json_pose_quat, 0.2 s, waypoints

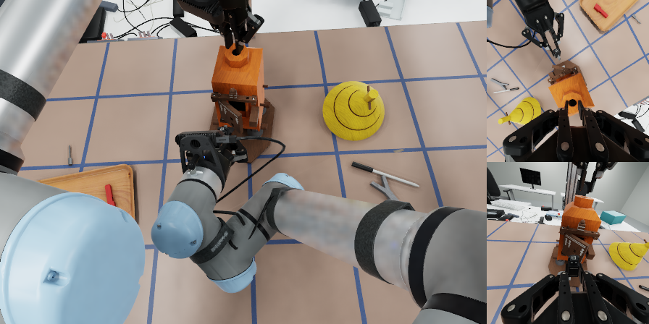R 520 48 171, 82 -17 -55, -10 -98 16, 22. L 675 13 303, 1 0 -100, 57 82 0, 24. Camera 166 -19 798, 42 4 -91, -3 -100 -5
{"right": {"position": [0.520, 0.048, 0.171], "rotation": [0.093, 0.879, -0.007, 0.468], "gripper": 0.022}, "left": {"position": [0.675, 0.013, 0.303], "rotation": [0.003, 0.300, 0.954, 0.000], "gripper": 0.024}}

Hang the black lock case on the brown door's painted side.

{"right": {"position": [0.524, 0.051, 0.164], "rotation": [0.079, 0.866, -0.075, 0.488], "gripper": 0.000}, "left": {"position": [0.675, 0.013, 0.302], "rotation": [0.002, 0.301, 0.954, 0.000]}}
